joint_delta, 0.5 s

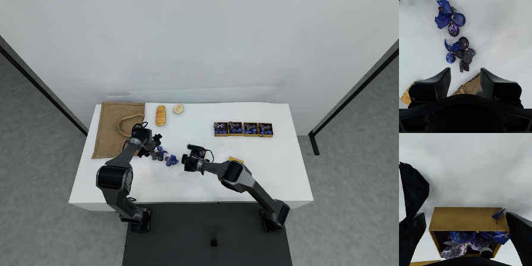R joints 54 139 -93 -33 47 96, 316 46 20, 40 -11 -91, 25 97 -1, 99. L joints -8 99 -61 5 51 -59, 327 273 157, 14 3 -99, -74 67 -8, 47. Camera -116 29 1141, 48 0 -88, 0 -100 0

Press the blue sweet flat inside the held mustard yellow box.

R503467509501511491501 L500500500500500500501
